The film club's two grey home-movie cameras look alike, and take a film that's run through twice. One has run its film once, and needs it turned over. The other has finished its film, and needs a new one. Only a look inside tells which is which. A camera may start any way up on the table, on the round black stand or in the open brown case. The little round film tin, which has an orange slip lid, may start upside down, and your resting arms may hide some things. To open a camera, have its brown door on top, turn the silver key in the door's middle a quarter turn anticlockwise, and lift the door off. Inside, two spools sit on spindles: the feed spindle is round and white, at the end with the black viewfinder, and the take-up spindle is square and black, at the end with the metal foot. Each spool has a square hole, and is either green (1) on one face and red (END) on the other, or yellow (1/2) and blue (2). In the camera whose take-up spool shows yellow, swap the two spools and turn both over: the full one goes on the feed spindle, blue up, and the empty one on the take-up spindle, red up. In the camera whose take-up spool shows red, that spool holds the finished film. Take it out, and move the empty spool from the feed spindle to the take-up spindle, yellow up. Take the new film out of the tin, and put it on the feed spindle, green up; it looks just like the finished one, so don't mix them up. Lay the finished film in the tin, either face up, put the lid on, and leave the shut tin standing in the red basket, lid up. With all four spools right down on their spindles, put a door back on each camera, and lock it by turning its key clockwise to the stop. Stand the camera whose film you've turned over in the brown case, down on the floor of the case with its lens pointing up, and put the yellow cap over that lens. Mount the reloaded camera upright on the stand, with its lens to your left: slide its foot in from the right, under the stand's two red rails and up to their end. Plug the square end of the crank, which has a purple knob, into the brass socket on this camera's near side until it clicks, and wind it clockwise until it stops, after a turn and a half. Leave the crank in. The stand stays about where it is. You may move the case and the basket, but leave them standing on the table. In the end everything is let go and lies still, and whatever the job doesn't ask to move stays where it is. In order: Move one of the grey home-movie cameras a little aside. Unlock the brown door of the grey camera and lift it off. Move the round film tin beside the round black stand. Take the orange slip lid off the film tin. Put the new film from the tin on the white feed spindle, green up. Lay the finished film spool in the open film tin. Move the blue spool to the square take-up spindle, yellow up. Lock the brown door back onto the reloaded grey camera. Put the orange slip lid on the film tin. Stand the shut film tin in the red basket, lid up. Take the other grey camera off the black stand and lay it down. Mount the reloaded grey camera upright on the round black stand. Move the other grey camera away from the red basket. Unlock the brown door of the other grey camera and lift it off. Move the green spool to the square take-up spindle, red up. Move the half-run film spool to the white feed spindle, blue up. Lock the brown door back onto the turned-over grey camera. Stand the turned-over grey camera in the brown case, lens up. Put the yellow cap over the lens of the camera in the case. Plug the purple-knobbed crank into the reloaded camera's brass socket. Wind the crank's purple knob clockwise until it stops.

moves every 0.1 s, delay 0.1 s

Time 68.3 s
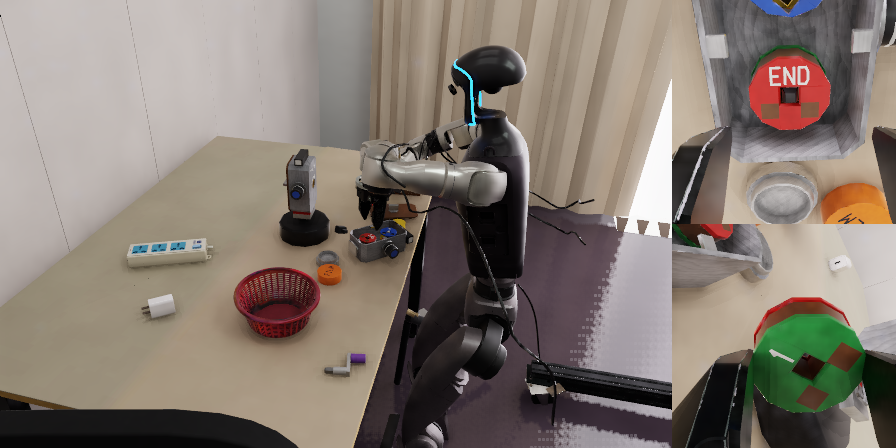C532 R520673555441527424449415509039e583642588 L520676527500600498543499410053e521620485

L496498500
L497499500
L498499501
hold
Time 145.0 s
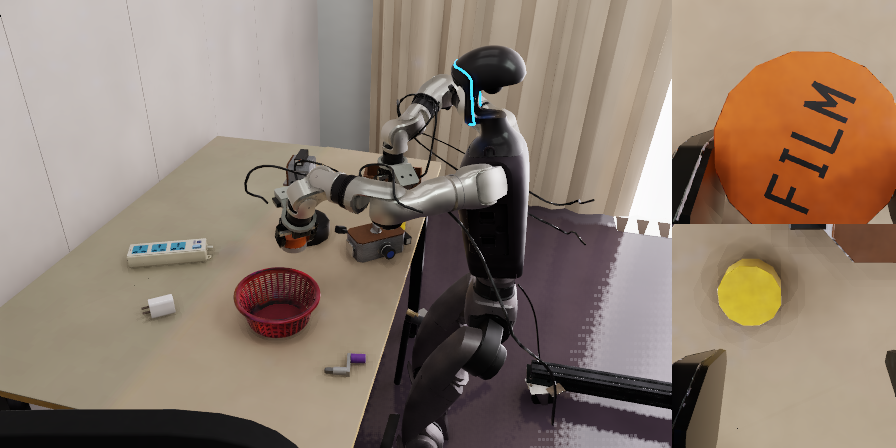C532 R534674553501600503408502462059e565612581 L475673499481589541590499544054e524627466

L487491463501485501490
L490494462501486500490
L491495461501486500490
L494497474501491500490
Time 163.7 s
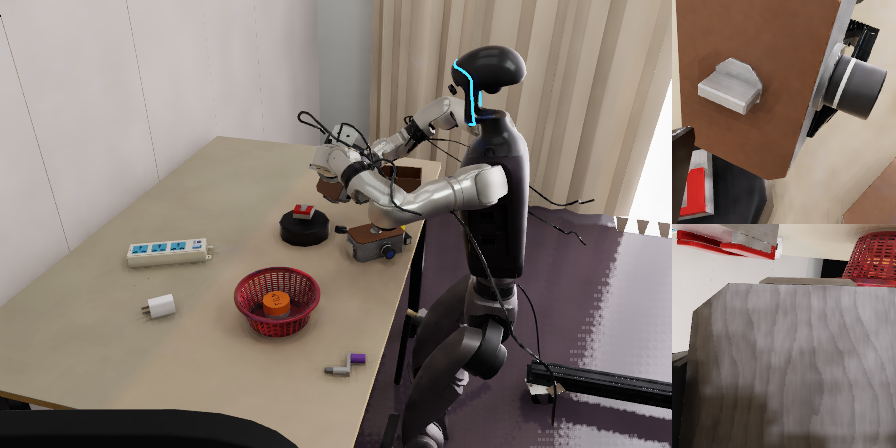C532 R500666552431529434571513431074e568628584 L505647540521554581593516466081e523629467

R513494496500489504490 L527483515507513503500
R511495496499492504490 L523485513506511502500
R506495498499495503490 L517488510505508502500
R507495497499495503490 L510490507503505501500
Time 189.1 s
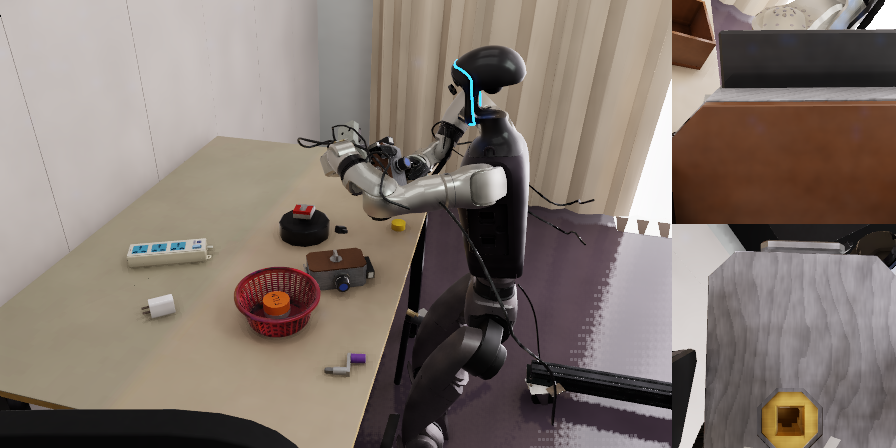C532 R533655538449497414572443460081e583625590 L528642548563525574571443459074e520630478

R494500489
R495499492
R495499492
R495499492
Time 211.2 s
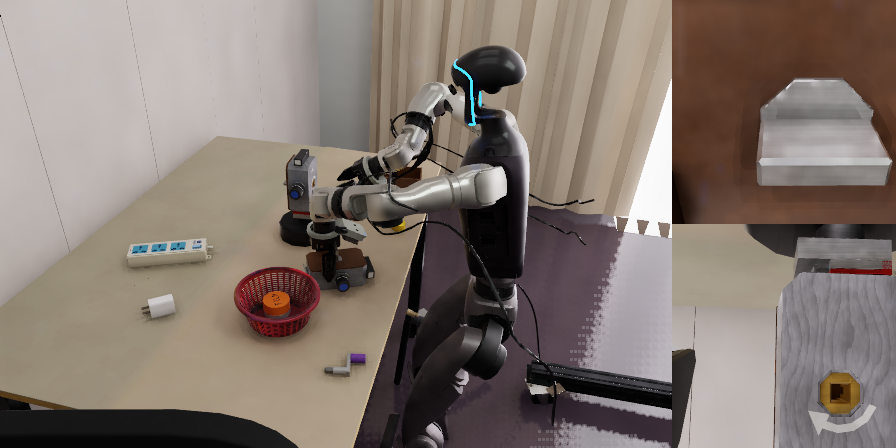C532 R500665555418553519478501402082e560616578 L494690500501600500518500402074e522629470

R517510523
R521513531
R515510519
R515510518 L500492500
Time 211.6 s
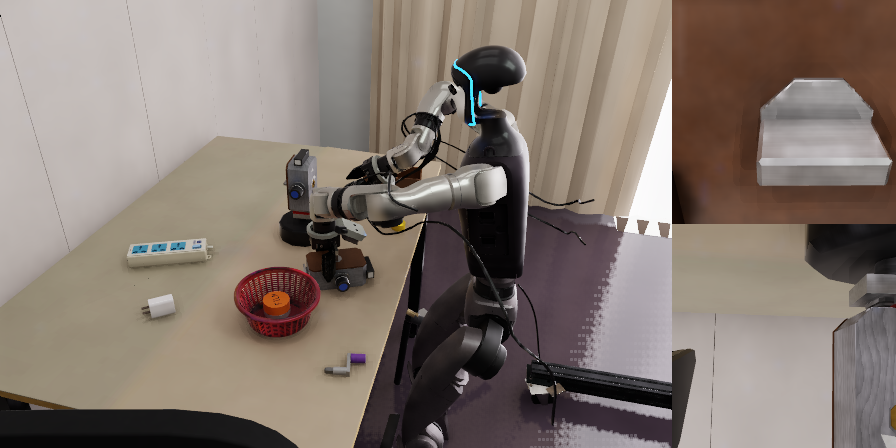C532 R506669565417553519478501402082e568618584 L494690500501600500518499402074e522629470

R517511522 L500485500
R522514531 L500479500
R516510520 L499481503
R508506506 L507478514504503500490
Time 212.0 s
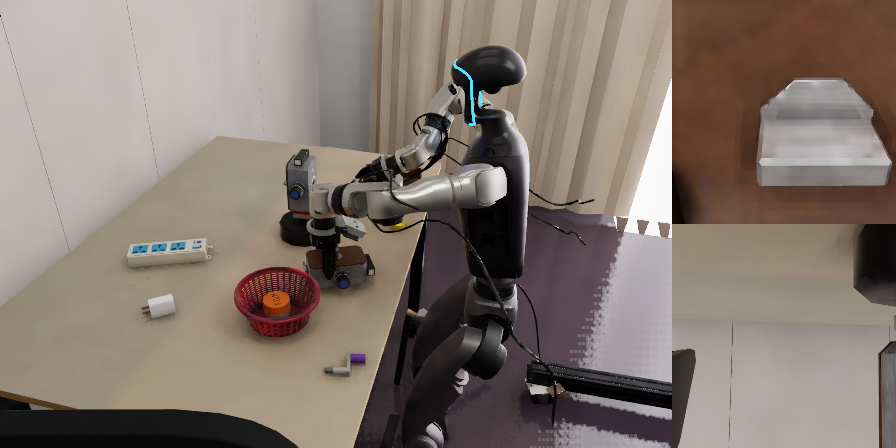C532 R512673574417553519478501402082e574619587 L494686499501600497519497402074e522627469

R502502499 L515475524505506500490
Re504504502 L516475526506506500490
L520481530505507500490
L522486532504507500490
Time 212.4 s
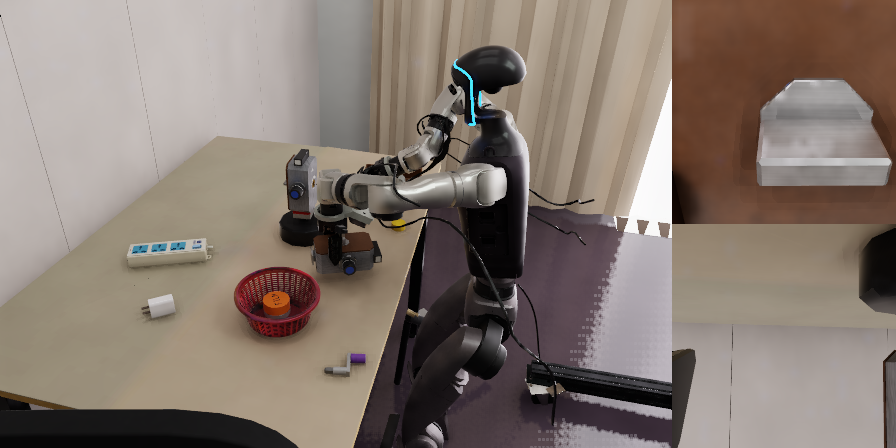C532 R512674573417553518479500402082e576619588 L498681504502600500513500401074e522625469

R499498500 L526488537505508500490
L520490529505507499490
L519494527503506500490
L520498530502506501490
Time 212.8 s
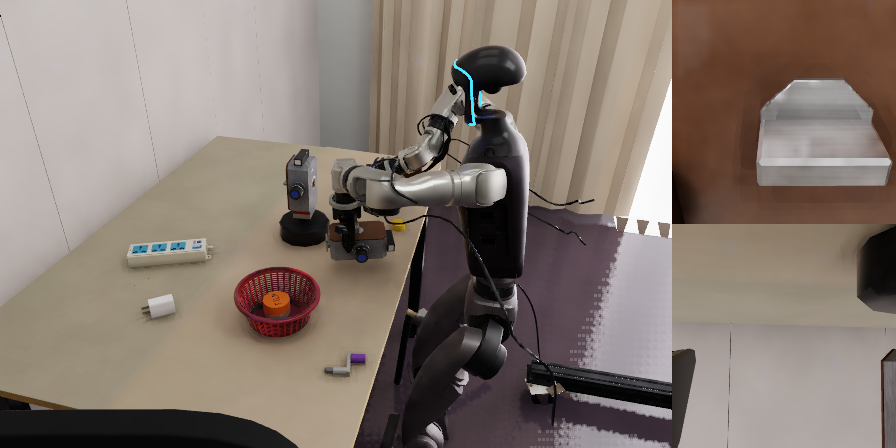C532 R512673573417553517480501402082e576620588 L507679514503600502506502400074e521624473

L526500537502508501490
L517499526502505501490
L513502522500504502490
L511504518499503502490
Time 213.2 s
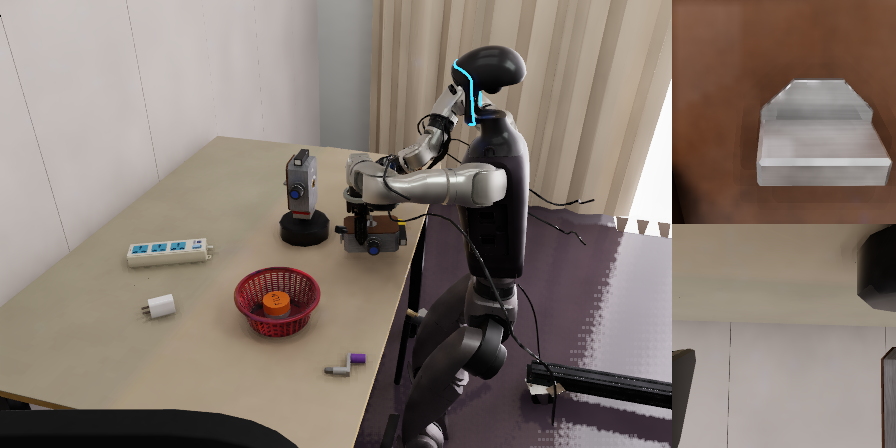C532 R512673573417552517480501402082e576620588 L514681523504600502498502400074e520625479

L511506520499504502490
L509504517500503502490
L507503514501502502490
L505501512501502502490
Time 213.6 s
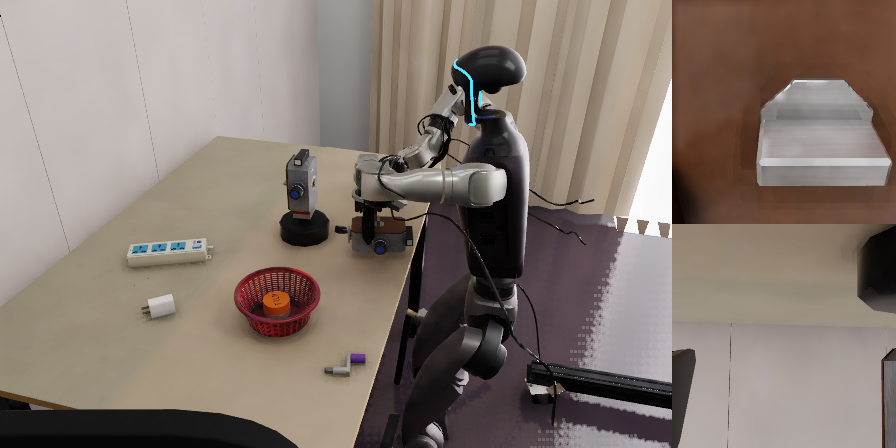C532 R512673573417553517480500402082e576620588 L519684529503600499494499400074e520627485

L504500511
L504499509
L501501506
L499503505
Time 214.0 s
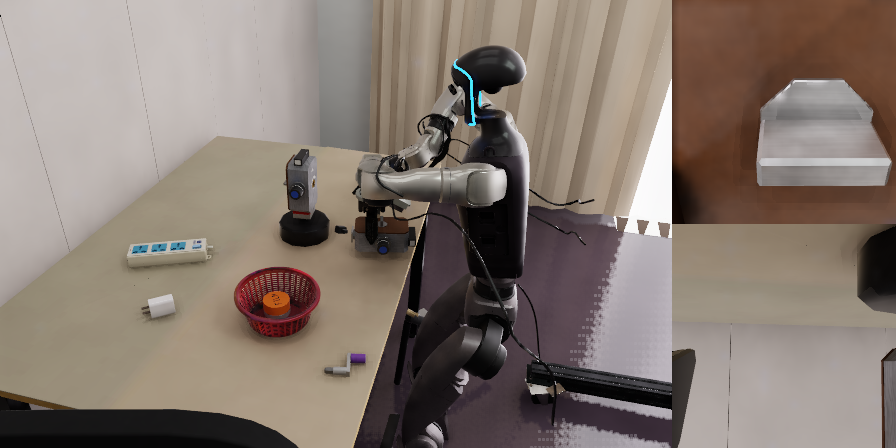C532 R512673573417553517480500402082e576620588 L521686530502600498493498400074e520628487

L500505504
L499503503
L500500503
L500498504
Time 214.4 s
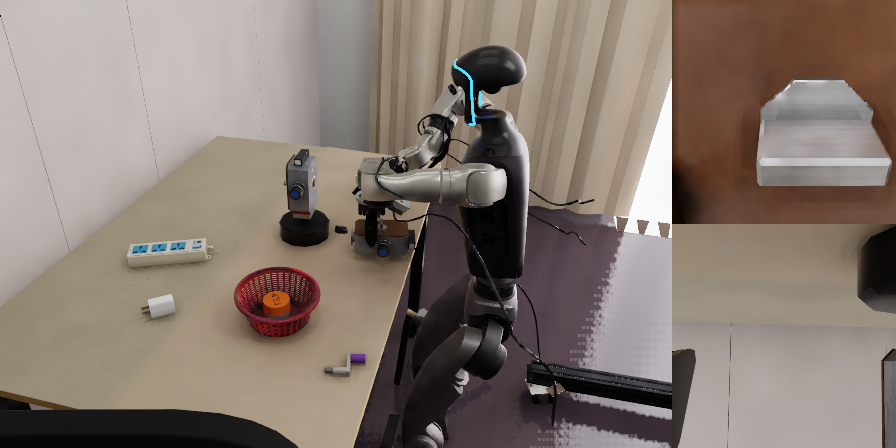C532 R512673573417553517480500402082e576620588 L521688531502600498493499400074e520629487

L500498504
L500498504
L500498503
L501497503
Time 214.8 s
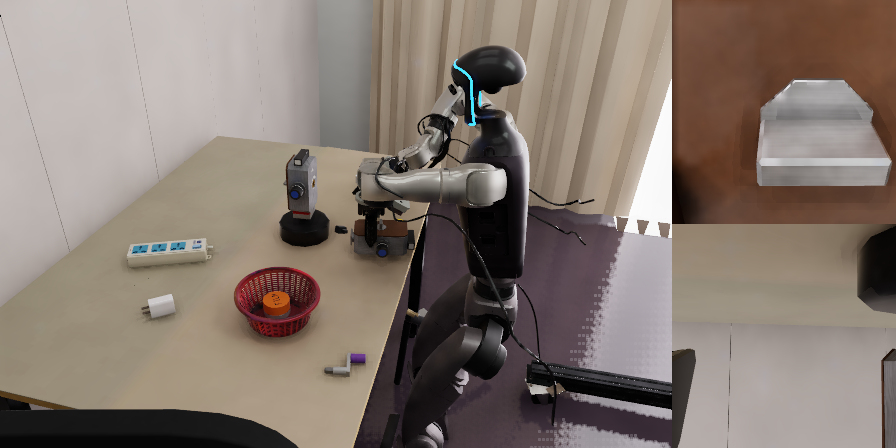C532 R512673573417553517480500402082e576620588 L520688531502600499493499400074e520629488

L501498502
L500498501
hold
hold
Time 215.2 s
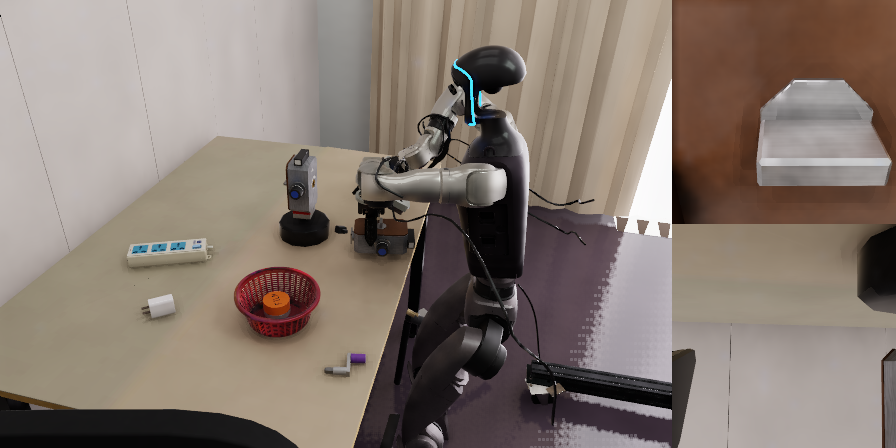C532 R512673573417553517480500402082e576620588 L520687531502600500493500400074e520629488

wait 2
L500503500
L500506500
L500506500
L500508500
L500509500
L500508499
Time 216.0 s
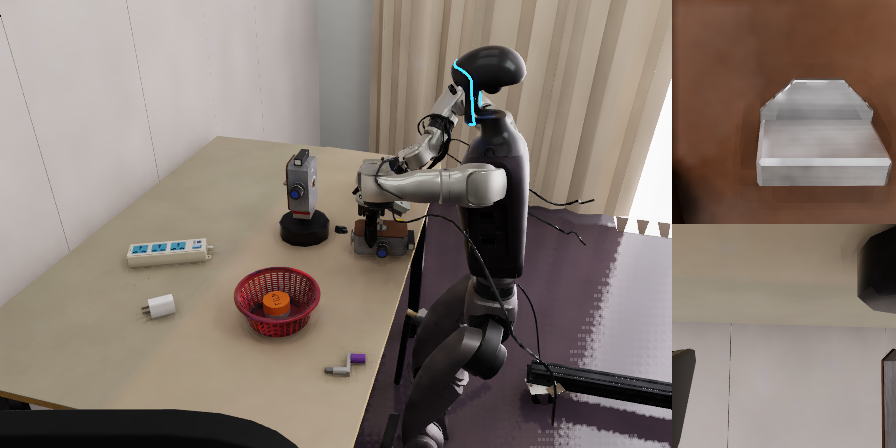C532 R512673573417553517480500402082e576620588 L521689532502600500492501400074e520630488

L500508499
L500508499
L500507499
L500500500
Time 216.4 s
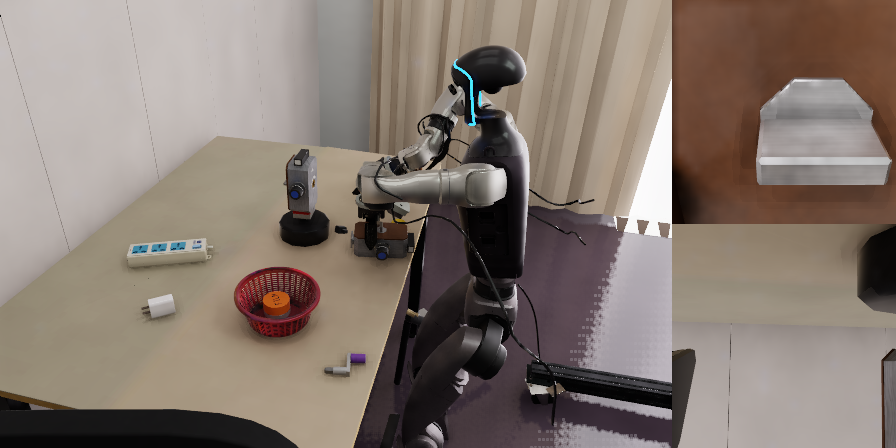C532 R512673573417553517480500402082e576620588 L521690532502600500492500400074e520630488

hold
hold
hold
R504491508496507497462 L499500500500500500514
R508482517491513493462 L499501500500500500509
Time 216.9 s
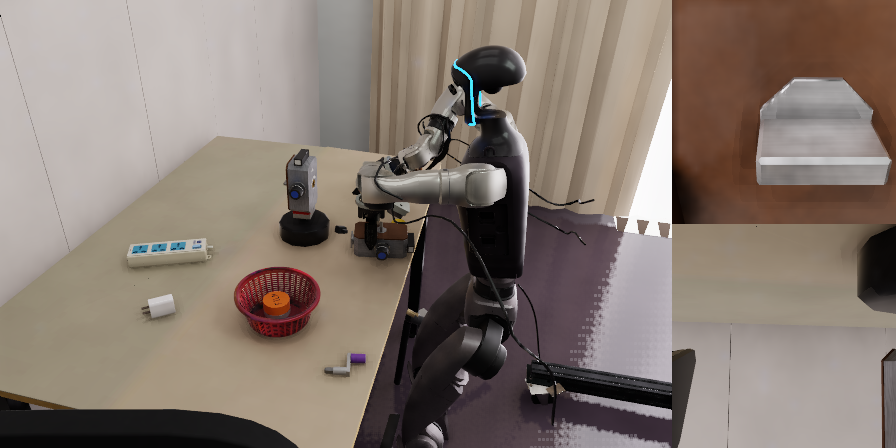C532 R512672574417553518479500402070e578618588 L521690532502600500492500400074e520630488

R512479518487517490475 L500498500500500500508
R513484513486517489493 L500497499
R513488505486517489500 L501483499
R512489503486518489500 L502470499
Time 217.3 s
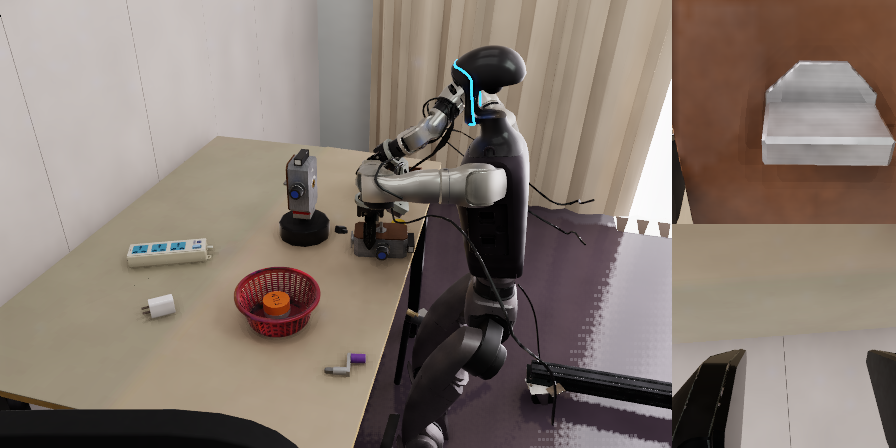C532 R516664581428563527458490410045e583612588 L520688532501600501492501400081e520628487

R511491498486518489500 L495464494499501500500
R510492496486518489500 L488467488499501501500
R507495497491512493500 L490480489
R505496495492510494500 L485487484499501501500
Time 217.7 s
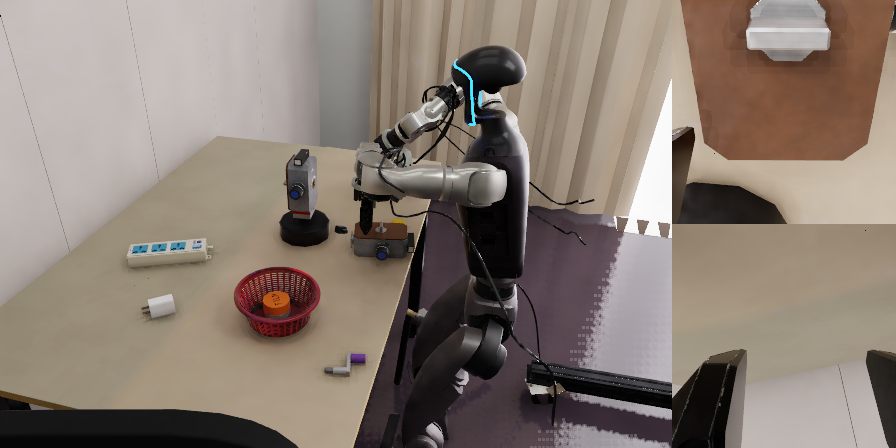C532 R519661580441575530440484422045e583609587 L516676530498600500492500400081e520623484

R505496494493510494500 L480491479499502501500
R504494493491512494500 L472489472499502502500
R502496495494509496500 L482493482499502502500e502490489
R502497494494509496500 L484495479e503491488
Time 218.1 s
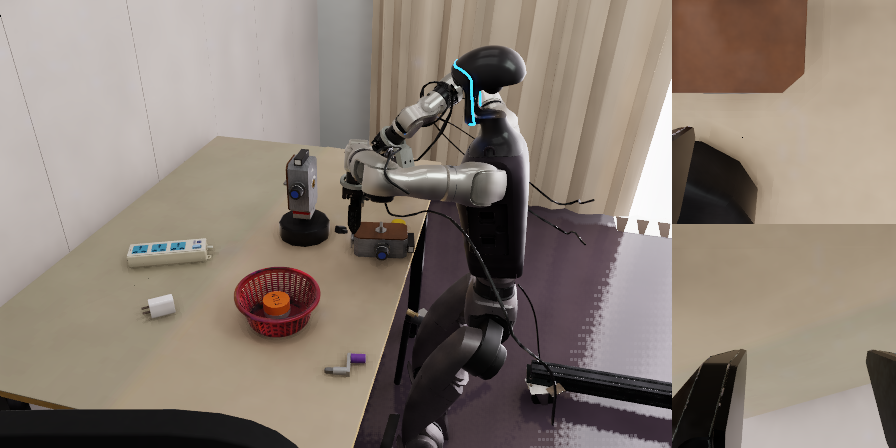C532 R521660578450581530430483430045e582608587 L508673522496600500491500400081e521620478

R503497491493510496500 L484497472
R503495488492512495500 L480498463498501499500
R502496492494509497500 L488500476
R502497491494509496500 L491502473499501498500
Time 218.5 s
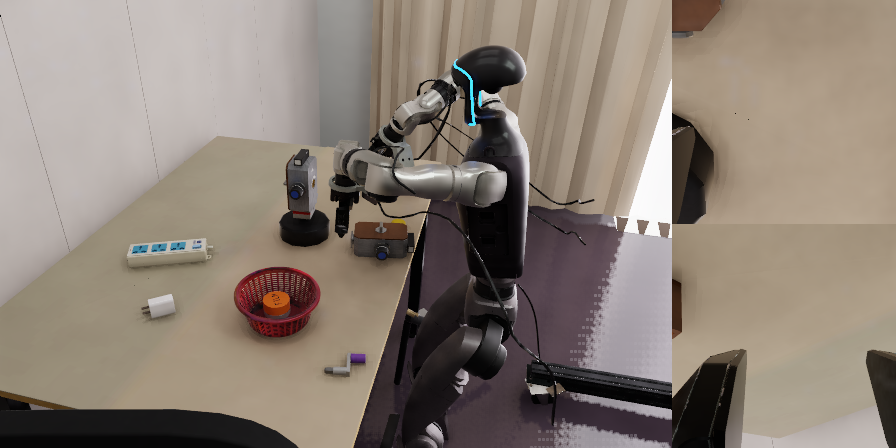C532 R522660575458586530422483440045e579607586 L502670513494600500490499401081e522618473

R503498488493510496500 L492504467499500497500
R504498485492512494500 L489504458499499497500
R502498489494509496500 L494504473
R502499488494509496500 L498507471499499496500
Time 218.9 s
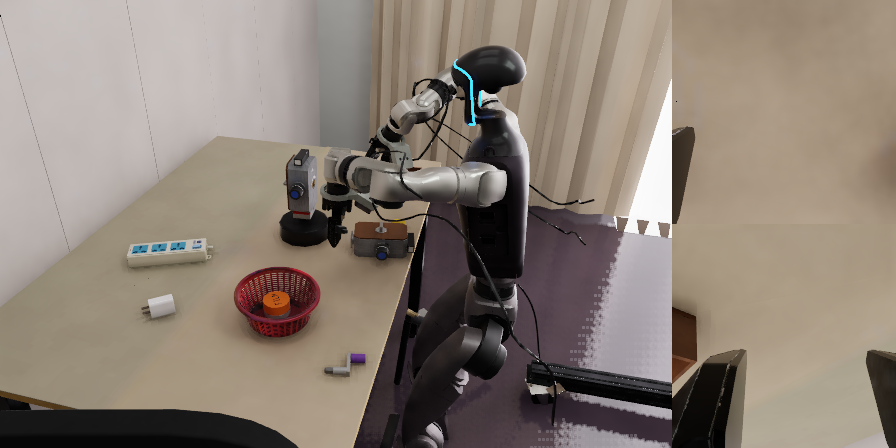C532 R524660571466590527415483450045e575607584 L498670503496600500490499400081e524618467

R502499485493511496500 L501511467500499495500
R503500481492513495500 L500514457501498494500
R502499487494509496500 L501510472500499496500
R502501482493512495500 L502506486499500497500
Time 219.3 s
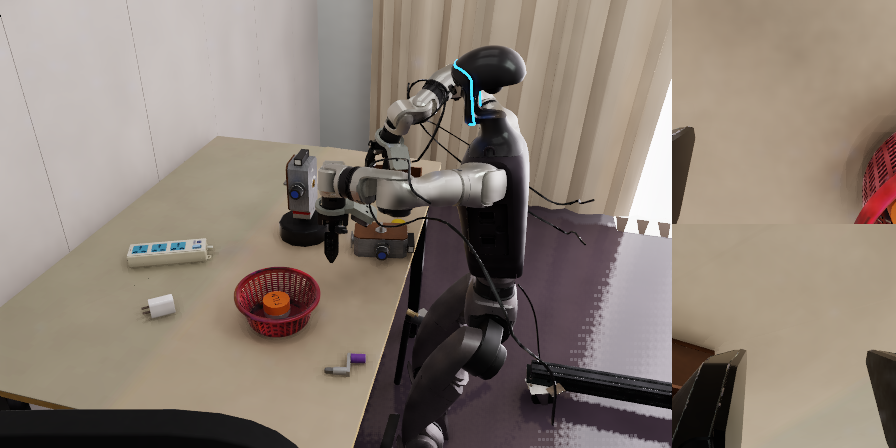C532 R525661566474593524409485461045e570606582 L498673492500600501492501400081e526619462

R503503473490515493500 L502504496
R504506463488518492500 L502504496
R506507461487520491500 L502504497
R504505473491514494500 L502504497
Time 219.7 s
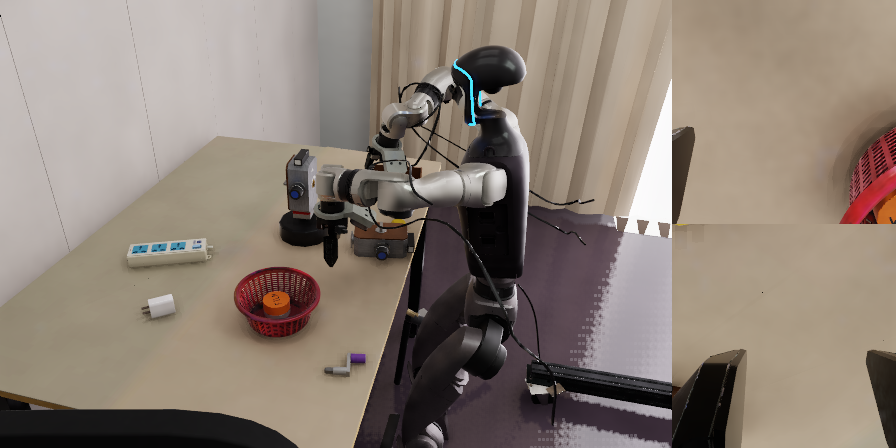C532 R525662557484597518404488475045e564607578 L498673491500600501492501400081e526620462

R503506473492513494500 L502503498
R502507470492513495500 L501502499
R502509465492513494500
R500507471493512496500
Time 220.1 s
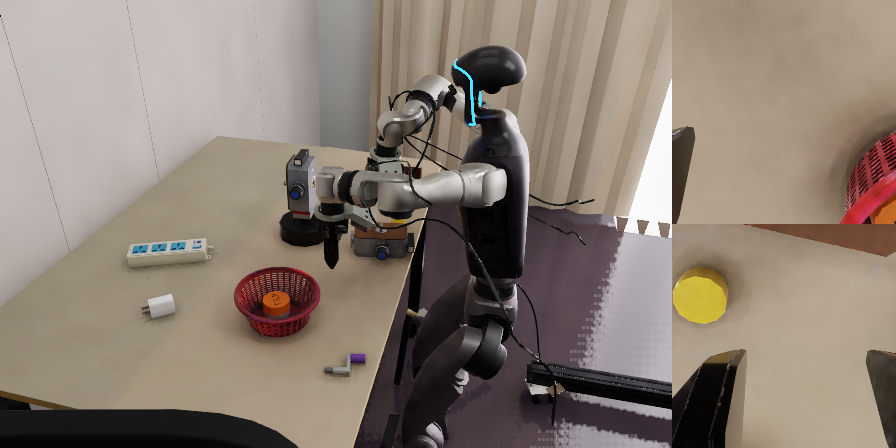C532 R527666546494599510401495490045e557610572 L498674491501600500492500400081e526620462

R499505476495510497500
R500504480496508497500
R500503484496506498500
R500503487497505498500
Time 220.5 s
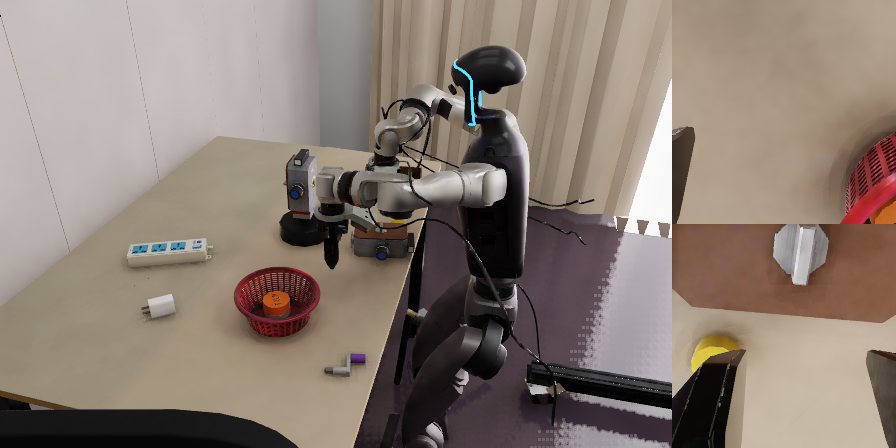C532 R527668537499600505400499501045e552614566 L498674491502600500492500400081e526620462

R500502489497504498500
R500502490498503498500
R500502491498503499500
R500502490498503499500
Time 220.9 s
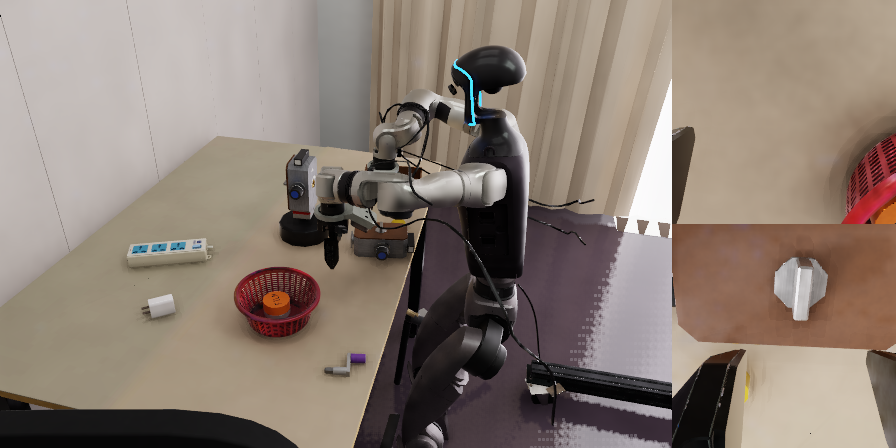C532 R527669534501600503400500504045e550615564 L498674491502600500492500400081e526620462

R500502490498503499500
R500501493
R500500497
R501499498
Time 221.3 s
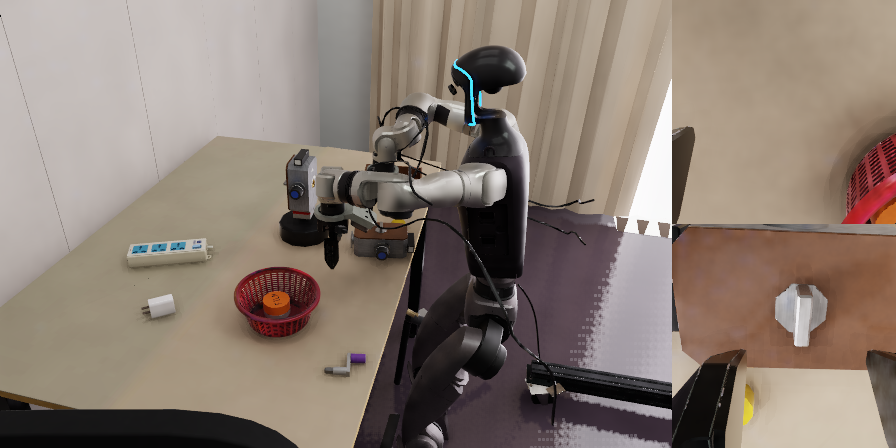C532 R527670531501600501400501507045e549617562 L498674491502600500492500400081e526620462

R501499498
R501499498
R501499498
hold
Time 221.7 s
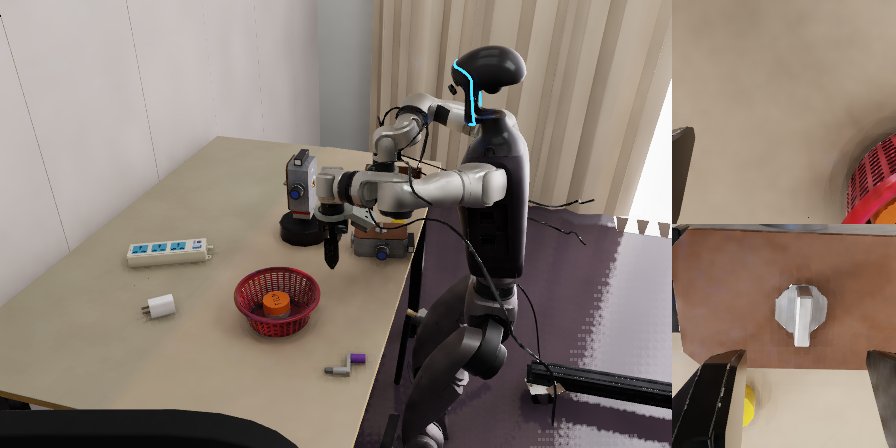C532 R527670531502600501400501507045e549617562 L498674491502600500492500400081e526620462

hold
hold
hold
R499508501500500501485
R498515502499501502485
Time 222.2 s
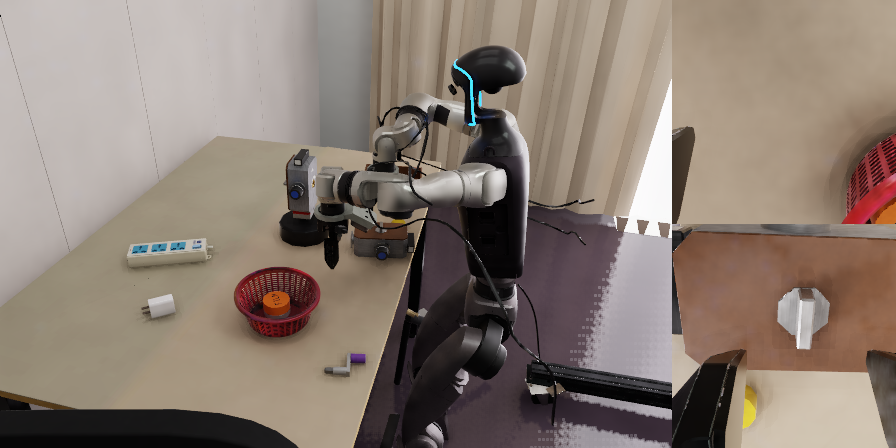C532 R527670531502600501400502507042e549617562 L498674491502600500492500400081e526620462

R498519502499501502491
R497513501
R497510500
R498510501
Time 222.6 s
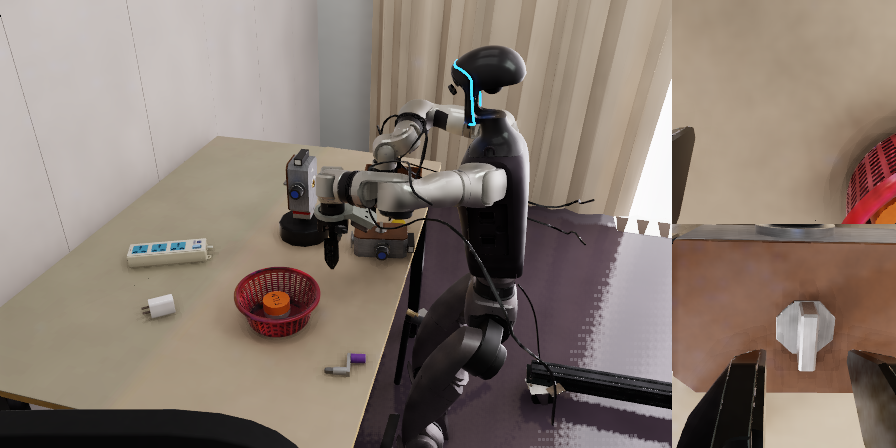C532 R527675531501600499400501509031e549622563 L498674491502600500492500400081e526620462

R499511501
R499510501
R499510501
R499510501
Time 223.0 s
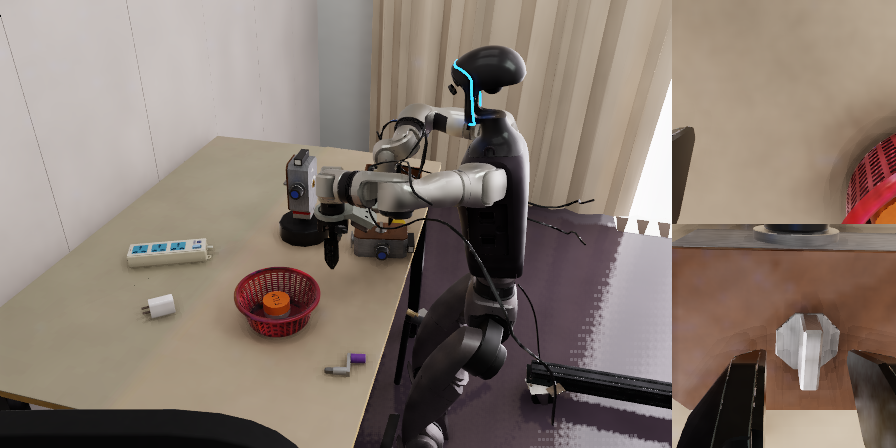C532 R527678531501600499400501509031e549624563 L498674491502600500492500400081e526620462

R499508501
R499505501
R499503501
R500502501
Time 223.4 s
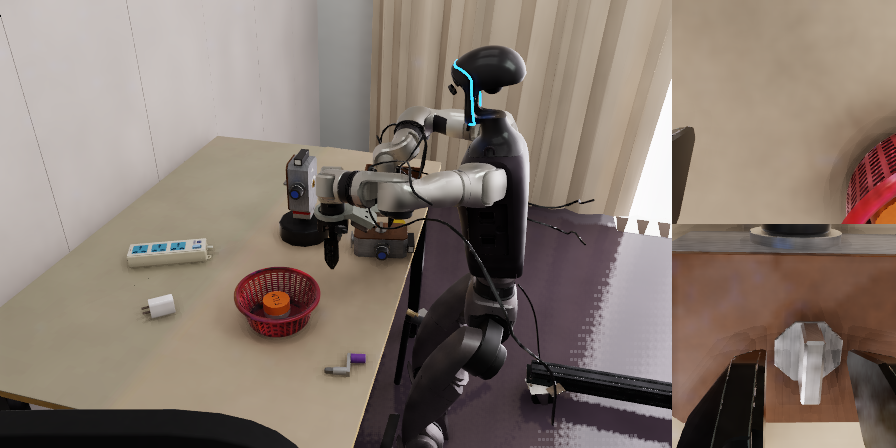C532 R527680531500600500400500509031e549625563 L498674491502600500492500400081e526620462

R500502501
hold
hold
hold
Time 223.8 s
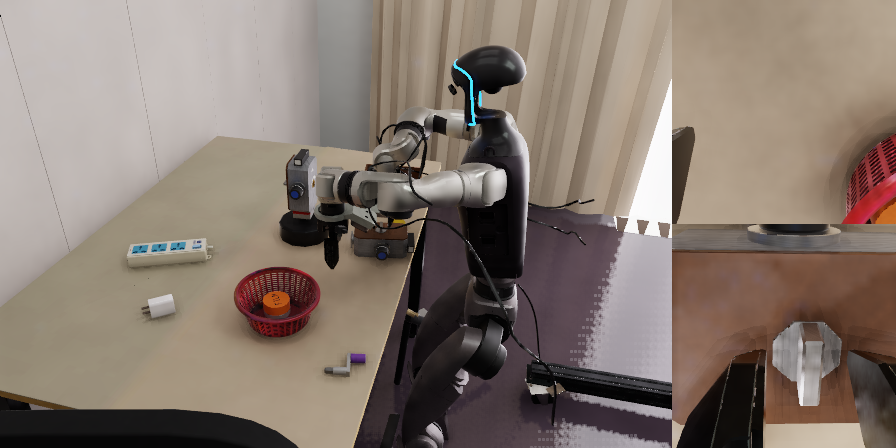C532 R527680531500600500400500509031e549625563 L498674491502600500492500400081e526620462

hold
R500500500500500501470
R500500500500500500470
R500500501500500500482
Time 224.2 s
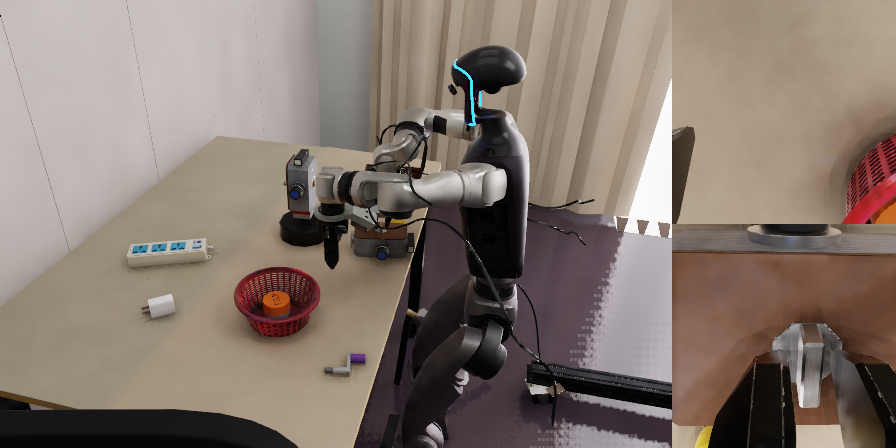C532 R527681531500600500400500508007e549625563 L498674491502600500492500400081e526620462

R500499501500500500494
R500499500500500500494
R499500500500501500494
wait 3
R500501499
R500501499500484500493
R500501500501469500494
R501502501502457501494
